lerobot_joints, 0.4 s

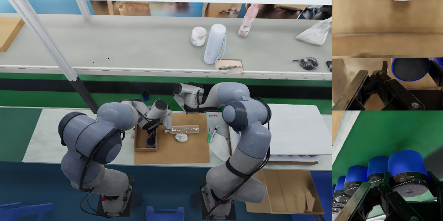R joints -16 39 37 -110 -80 125 126, 641 -205 50, 35 -46 -82, 80 60 0, 59. L joints -8 5 -23 -148 21 143 -141, 361 112 65, -2 20 -98, -100 -5 1, 66. Camera -101 7 1218, 47 1 -88, 3 -100 1
{"right_j1.pos": -16.1, "right_j2.pos": 39.2, "right_j3.pos": 37.1, "right_j4.pos": -110.3, "right_j5.pos": -80.1, "right_j6.pos": 124.8, "right_j7.pos": 126.1, "right_grip.pos": 67, "left_j1.pos": -7.7, "left_j2.pos": 4.8, "left_j3.pos": -23.4, "left_j4.pos": -147.8, "left_j5.pos": 20.5, "left_j6.pos": 143.4, "left_j7.pos": -141.3, "left_grip.pos": 75}

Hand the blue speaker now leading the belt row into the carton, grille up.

{"right_j1.pos": -33.0, "right_j2.pos": 21.4, "right_j3.pos": 42.2, "right_j4.pos": -131.0, "right_j5.pos": -70.3, "right_j6.pos": 155.1, "right_j7.pos": 124.3, "right_grip.pos": 22, "left_j1.pos": -8.8, "left_j2.pos": -9.4, "left_j3.pos": -22.3, "left_j4.pos": -151.3, "left_j5.pos": 3.1, "left_j6.pos": 139.1, "left_j7.pos": -128.0, "left_grip.pos": 75}
